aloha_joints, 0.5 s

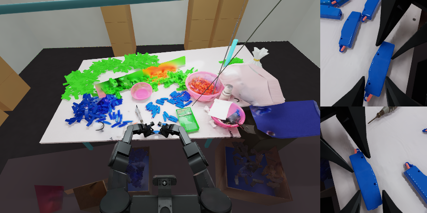R joints -48 2 29 -44 -19 49 41, 588 30 31, 29 65 -70, 92 -40 1, 28. L joints 51 -14 -31 40 22 -62 -35, 589 91 31, 24 -65 -72, -94 -34 -1, 29. Camera -50 2 1146, 64 2 -77, 0 -100 -3
[0.890, -0.245, -0.538, 0.701, 0.383, -1.082, -0.606, 0.29, -0.837, 0.040, 0.499, -0.764, -0.337, 0.848, 0.716, 0.28]

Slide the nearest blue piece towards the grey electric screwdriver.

[0.885, -0.292, -0.518, 0.685, 0.378, -1.072, -0.571, 0.12, -0.934, -0.038, 0.559, -0.563, -0.269, 0.878, 0.577, 0.12]
